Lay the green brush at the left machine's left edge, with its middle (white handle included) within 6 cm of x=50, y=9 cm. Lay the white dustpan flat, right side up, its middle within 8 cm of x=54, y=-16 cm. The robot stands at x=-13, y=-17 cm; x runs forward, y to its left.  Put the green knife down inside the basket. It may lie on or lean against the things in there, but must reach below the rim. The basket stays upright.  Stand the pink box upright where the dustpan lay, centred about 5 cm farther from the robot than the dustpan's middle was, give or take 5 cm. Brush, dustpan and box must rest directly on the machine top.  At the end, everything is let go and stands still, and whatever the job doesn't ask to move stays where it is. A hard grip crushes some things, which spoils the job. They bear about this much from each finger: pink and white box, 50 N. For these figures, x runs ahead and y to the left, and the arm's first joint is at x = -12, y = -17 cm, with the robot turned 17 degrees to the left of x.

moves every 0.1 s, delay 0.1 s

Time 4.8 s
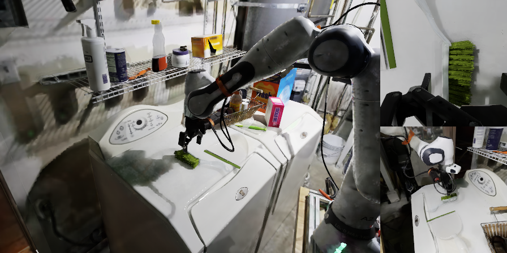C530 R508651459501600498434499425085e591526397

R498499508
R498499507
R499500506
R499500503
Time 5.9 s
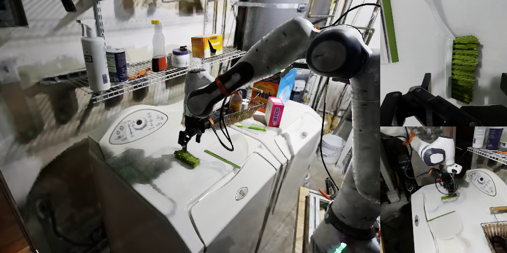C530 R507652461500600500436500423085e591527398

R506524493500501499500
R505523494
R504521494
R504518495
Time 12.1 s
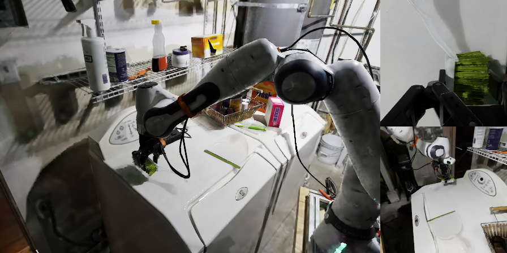C530 R464657433499600500430499429051e569543393

R485519494
R489519497
R492518497
R493516498
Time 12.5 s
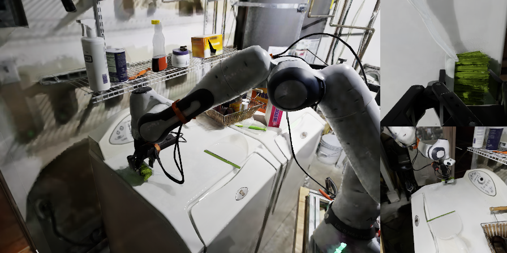C530 R461661432499600500429499429051e566547393

R494515497
R494512497
R495512497
R495513497
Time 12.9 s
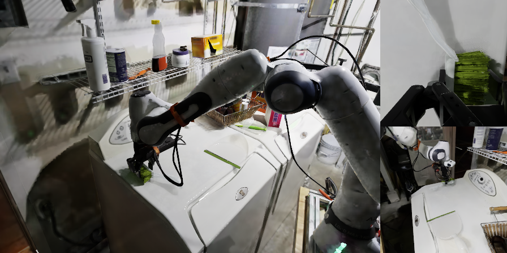C530 R460664431500600500429500429051e564549394

R495511498
R494510498
R493508498
R493506498
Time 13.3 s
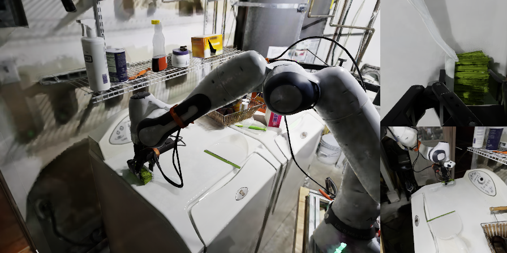C530 R461665431501600500429500429051e564550394

R493506498
R494506498
R495506498
R497505499
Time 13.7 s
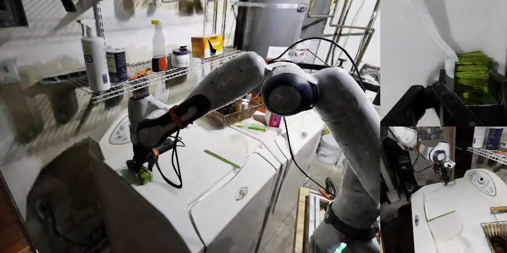C530 R460666431500600500429500429051e563551394

R498502500
R500502500
R501502499
R501502499
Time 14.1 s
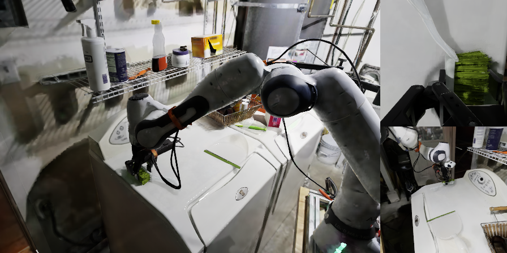C530 R459666431500600500429500429051e563552394

R502502499
R502502499
R502502499
R502502499
R502502499
R502502499
R502502499
R502502499
R502502499500500500525
R502502499500500500525
R502486499500500500525
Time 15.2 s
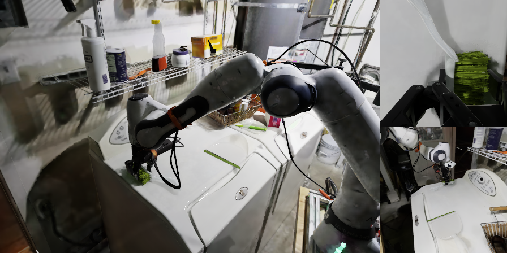C530 R459667431500600500429500429055e563552394

R501469500500500500517
R511448508501503501494
R522433515501506501486
R535441522501510502485
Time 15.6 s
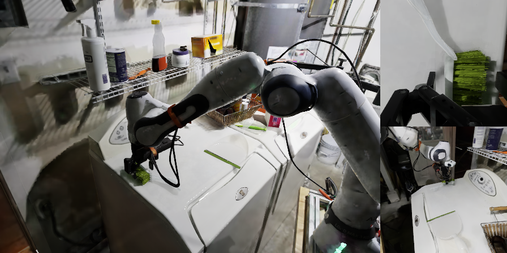C530 R459663431501600500429500430071e564551394

R547455526501513502494
R554471526501515501500
R544483517500511501500
R541486515501512503500
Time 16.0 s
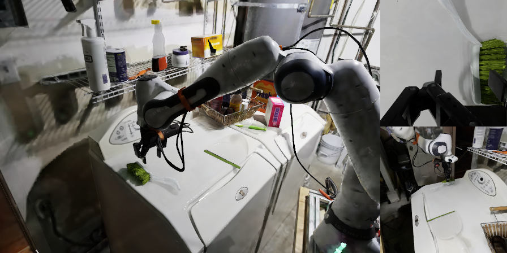C530 R468652440502600501421502439061e570542394

R540486516501514504500
R544485520502516505500
R536485515501512505500
R538484516501513505500
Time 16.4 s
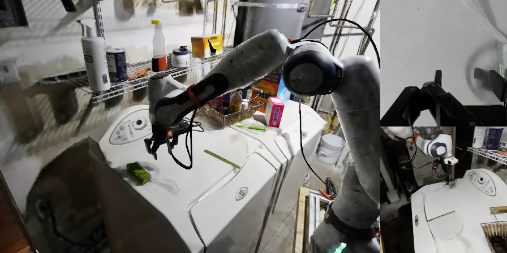C530 R479651446503600503414504450061e575537394

R540483517501514505500
R543483520502516505500
R535484515501513505500
R537484515502513505500
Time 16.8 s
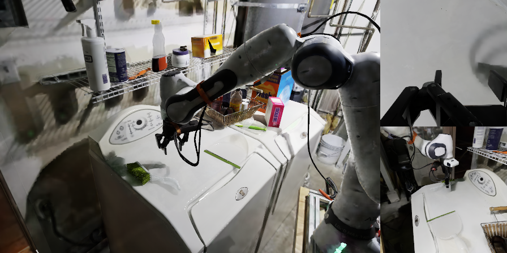C530 R489650453503600504408504461061e580533394

R538484516502514506500
R542484519502516506500
R535485515502512505500
R537485516502513505500
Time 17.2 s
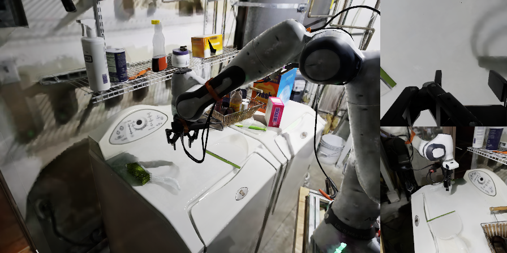C530 R499649459503600506403504474061e585529394

R538485517502514505500
R542485521503516504500
R535485516503512504500
R536485517503512504500
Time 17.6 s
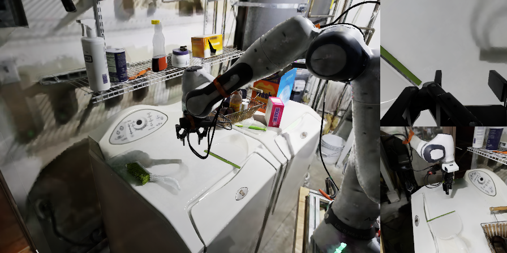C530 R509648465503600507401504488061e589526394

R538485518503513504500
R542485521504515504500
R535486517503512504500
R536486517503512504500
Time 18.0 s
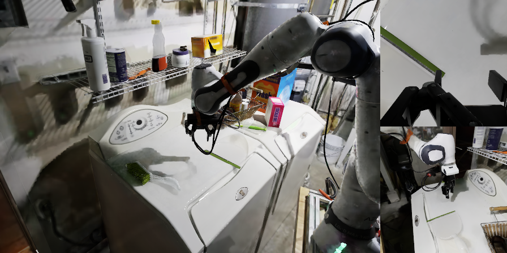C530 R519646472504600508400504501061e593524394

R537486517503513504500
R541486521504515504500
R533487516503512504500
R534486516503512504500
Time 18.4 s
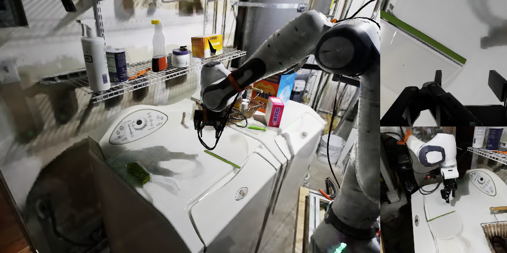C530 R529645478506599509401504515061e596523394

R536486517504513504500
R540486520504515504500
R533487515503512504500
R534487516503512504500
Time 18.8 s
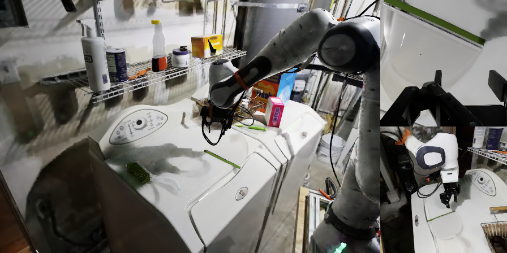C530 R539644485507599511404504528061e599522395

R535487517504513503500
R540487520504515503500
R532488514503512503500
R534488515503511503500
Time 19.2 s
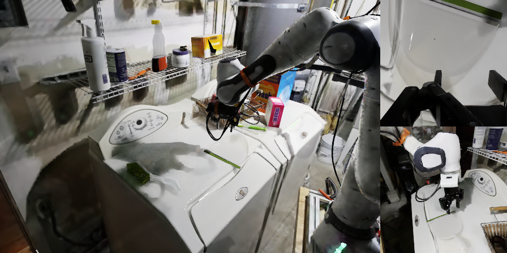C530 R549643491510599512409504541061e602521396

R535488516503512503500
R538488518503512503500
R532488514502510503500
R529488512502507503500
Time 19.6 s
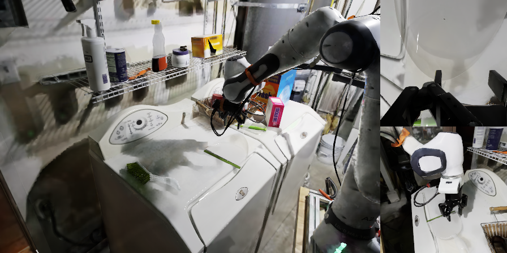C530 R559642498512598513414503551061e603521397

R525488510501505503500
R522488509501504503500
R520488508501503503500
R517489507501502503500
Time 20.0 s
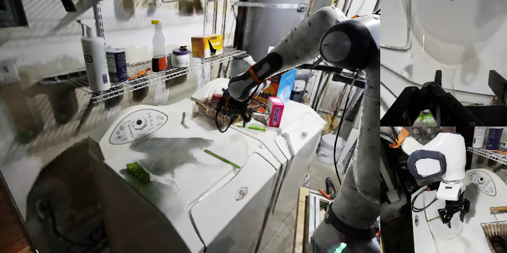C530 R566641502513598513417503556061e605521398

R511489504501501503500
R509489503501500503500
R508489503501500503500
R510489504501499503500
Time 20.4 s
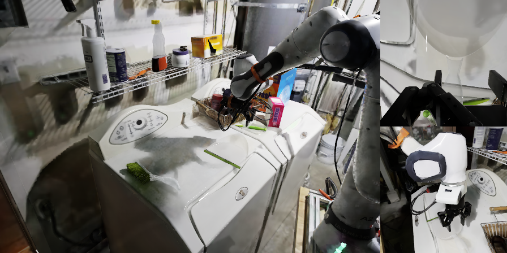C530 R569641503513598513419503558061e605521399

R511489505501499503500
R511489505501499503500
R509489504501498503500
R507490502501498503500
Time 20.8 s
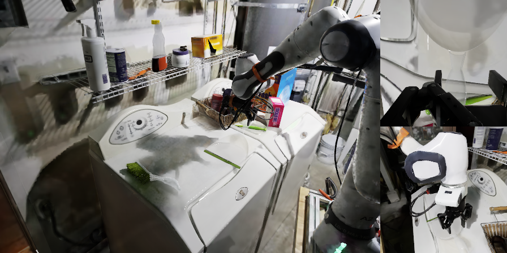C530 R572640505513598513420503560061e606521399

R504490501501497503500
R503490500501497503500
R503490500501497503500
R503490500501497503500
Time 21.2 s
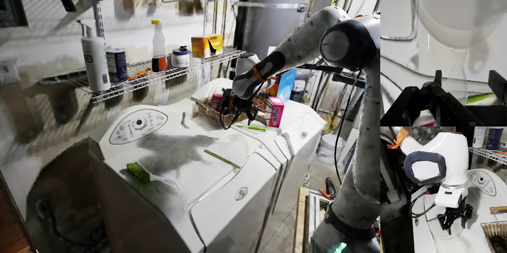C530 R572640505513598513420503560061e606521399

R503491500501498503500
R502494499500499503500
R501498497
R499502496
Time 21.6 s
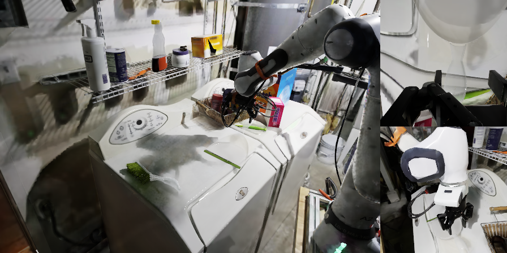C530 R573637506511598514419501558061e608520398

R498503497
R498503498
R498502499
R498501500
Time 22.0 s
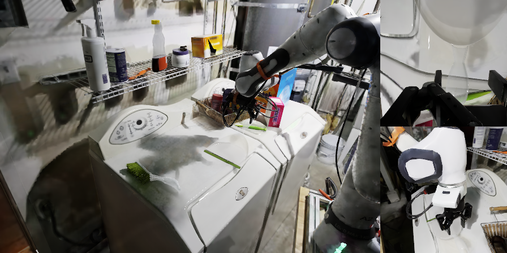C530 R574638505510599514419500558061e609519397

R498500501
R498500501
R498500501
R498500501
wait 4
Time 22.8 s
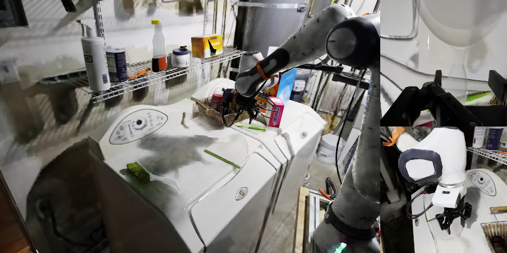C530 R573638505510599514419500558061e608520398

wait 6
R502512499500502499500
R503522497500503499500
R502522497500503500500
R503525498501504500500
R503524498501504500500
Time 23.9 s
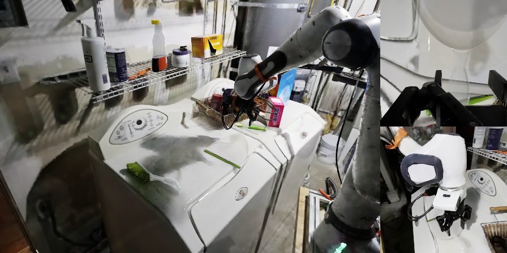C530 R573642505511599513419501559061e607521399

R503523499501504500500
R503519499501504501500
R503517500501503501500
R503514500
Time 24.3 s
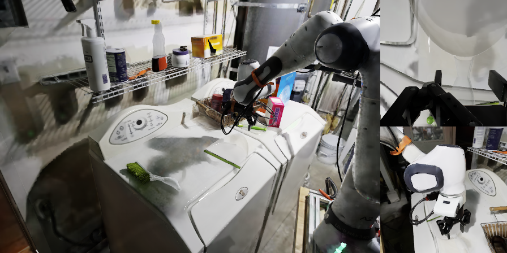C530 R573648505511599512420502560061e604522401

R504512500
R504512500
R503512500
R503511500
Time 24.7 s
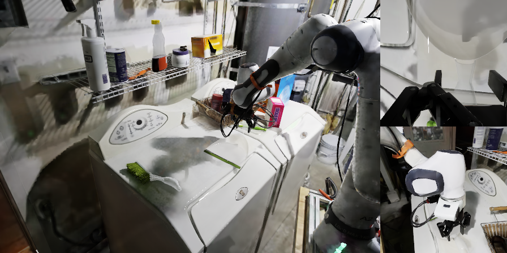C530 R574651505511599513421501561061e602523402

R502509499
R502506499
R502503498
R502502498
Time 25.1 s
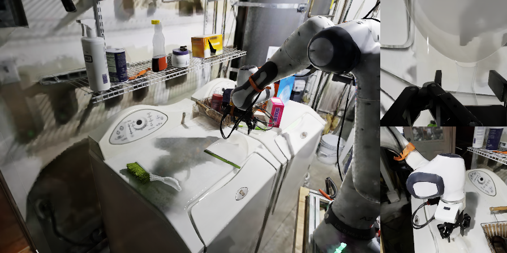C530 R574653505512599513421502561061e601524403

R502502498
R502501498
R502500498
R501499498
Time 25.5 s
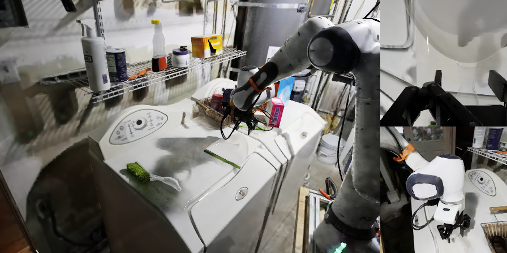C530 R575654505511599513421501561061e602524403

R500498498
R499498498
R499498498
R500498498
R500498499
R501498499
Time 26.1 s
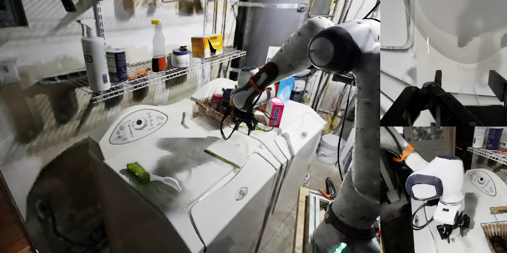C530 R574654505511599513421500562061e602524403

hold
hold
hold
hold
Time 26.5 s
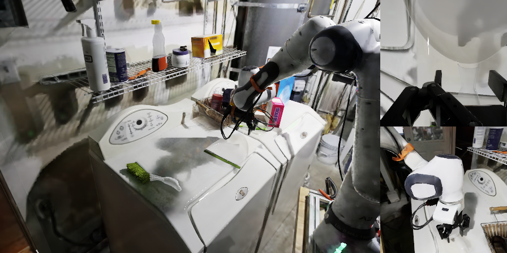C530 R574653505510599513421500562061e602524403

hold
R500500501500500499460
R500500501500500499460
R500500501500500499460
R500500501500500499460
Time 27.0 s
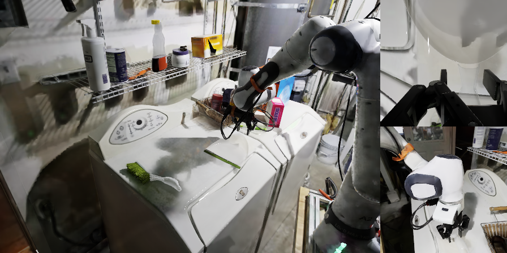C530 R574653505510599513421500562044e602524403

R500500501500500499462
R500500501500500500471
R500500501500500500476
R500500501500500500477
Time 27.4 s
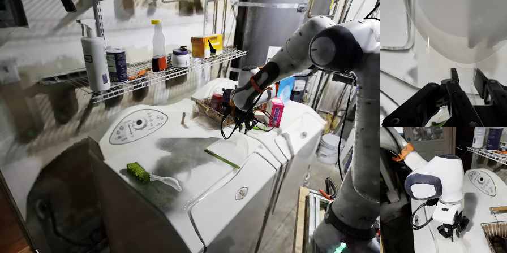C530 R575653505510599513421500562023e602524403

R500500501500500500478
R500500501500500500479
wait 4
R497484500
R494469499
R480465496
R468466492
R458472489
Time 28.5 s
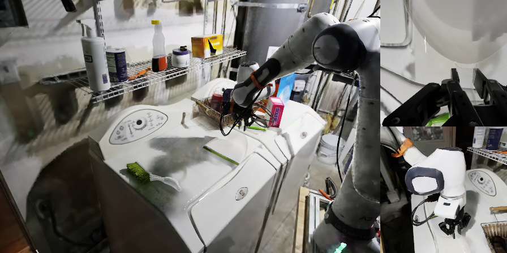C530 R572647506510598514421500562022e603523401

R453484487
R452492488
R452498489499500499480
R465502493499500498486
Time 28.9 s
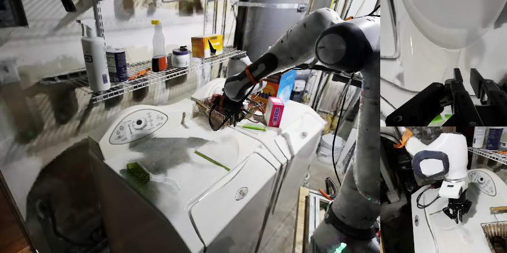C530 R558641502509599514421498561012e602522399

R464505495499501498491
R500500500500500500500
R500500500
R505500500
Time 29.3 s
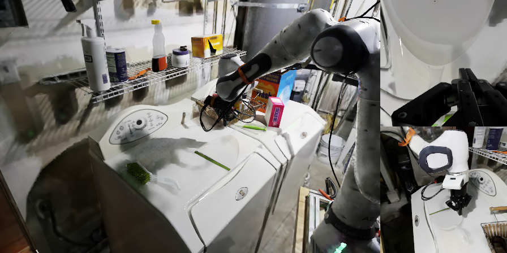C530 R550641501509598515421498561001e599523399

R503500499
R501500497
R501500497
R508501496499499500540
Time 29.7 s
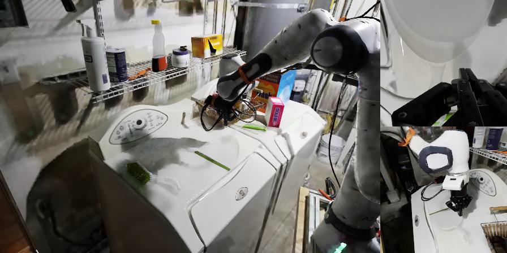C530 R551641501509598515421498562001e599523399

R516501495499499500540
R523502494499500500540
R528501493499499500540
R528506493499499500540
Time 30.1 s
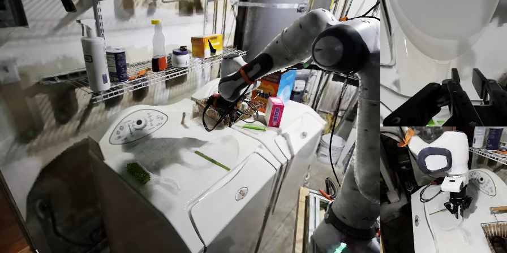C530 R553641501510598514422499563021e600523399

R527510494499499500531
R520518496500498501522
R513522498500497501514
R507522499500497501506
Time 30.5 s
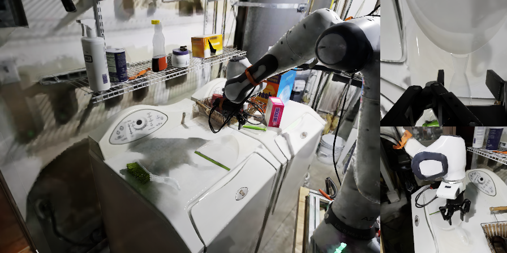C530 R561644500512599512423501564058e602522399

R503518501
R501517503
R500517504
R500517504
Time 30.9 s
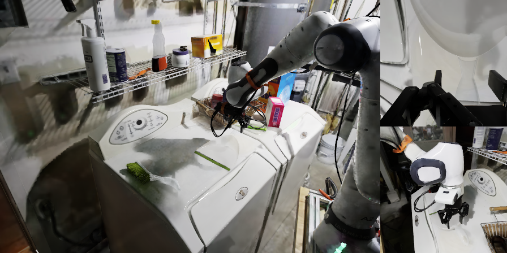C530 R563648499512598513423501564061e602522399

R499517503
R499517503
R498517502
R498515502
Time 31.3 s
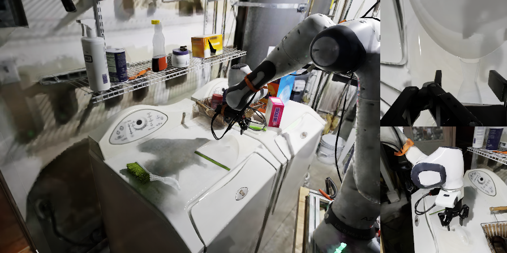C530 R564651500512598513423501564061e600524401

R497512502
R497509502
R497507501
R497506501
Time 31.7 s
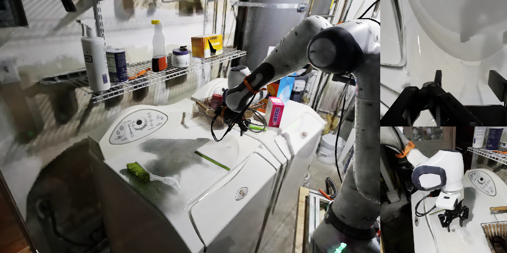C530 R564653500513598513423502564061e599524401

R497506501
R498506501
R499505501
R499503500
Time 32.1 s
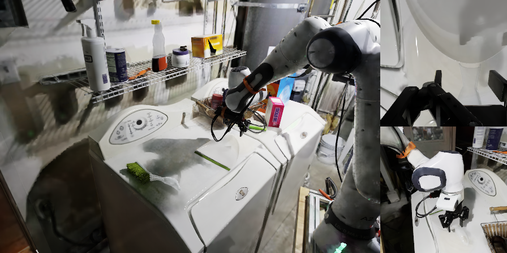C530 R563654501511599513422500563061e599525402

hold
hold
hold
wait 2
R500499500500500500460
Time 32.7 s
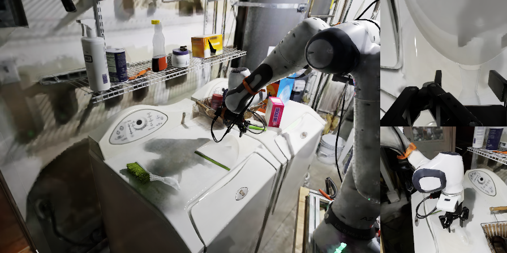C530 R563655501511599513422500562061e599525402

R500499500500500500460
R500499500500500500460
R500499500500500500460
R500499500500500500461
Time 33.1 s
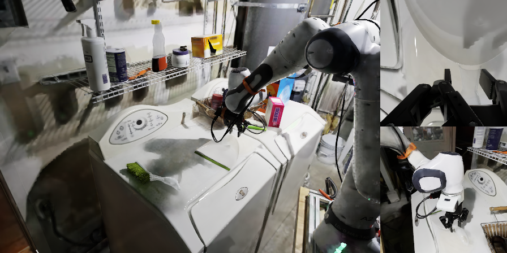C530 R563655501510599513422500562035e599525402

R500499500500500500470
R500499500500500500476
R500499500500500500477
R500499500500500500478
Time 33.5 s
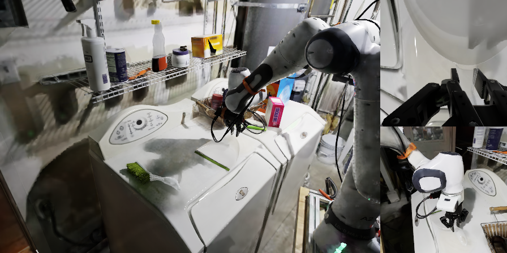C530 R563655501510599513422500562022e599525402

R500499500500500500478
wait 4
R497483499
R494467499
R481464497
R470466493
R461473490
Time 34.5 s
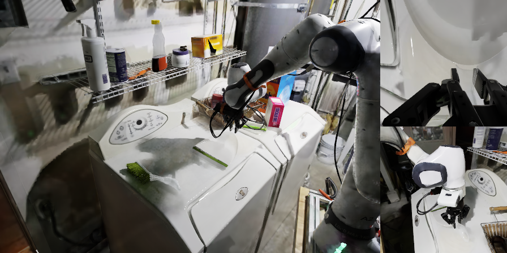C530 R561650501509599513421499562022e600524401

R456485489499502497490
R454494490500503497490
R453500492500503497490
R465504497500503496490
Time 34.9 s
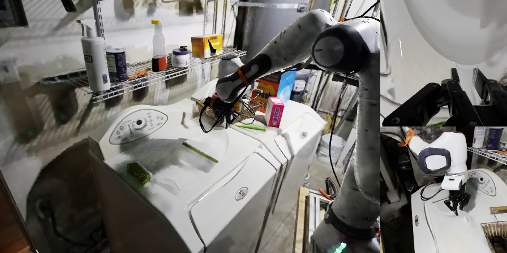C530 R546642498507599513420498560022e599523398

R465506499500503496490
R462507499499503496490
R456506498499504497490
R463506499499504497490
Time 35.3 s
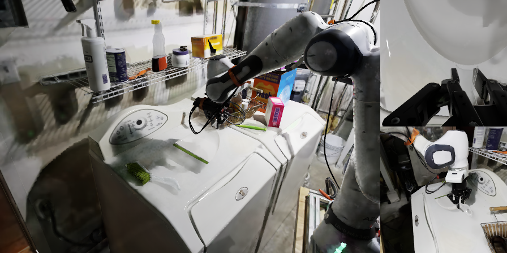C530 R535642496508599514420498560022e594526399

R463511499500504497490
R466515499500503497490
R467517499500503497490
R473516499499504497490
